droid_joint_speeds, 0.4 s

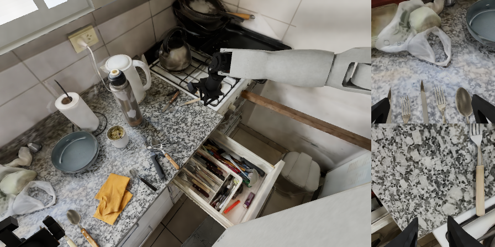R joints -26 -71 46 94 -12 -33 58, 517 -424 99, 10 25 -96, 91 -40 -1, 32. L joints -18 23 -1 -125 26 52 -19, 490 300 157, 79 9 -60, 1 -99 -14, 89. Torso joints -232. Base. Head -43 58. Camera 184 0 745, 40 -36 -84, -68 -73 0

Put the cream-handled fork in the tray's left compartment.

[-0.41, 0.29, 0.08, -0.55, 0.37, 0.34, 0.42, 0.63, 0.00, 0.00, 0.00, 0.00, 0.00, 0.00, 0.00, 0.01, 0.000, 0.000, 0.000, 0.003, 0.00, 0.00]
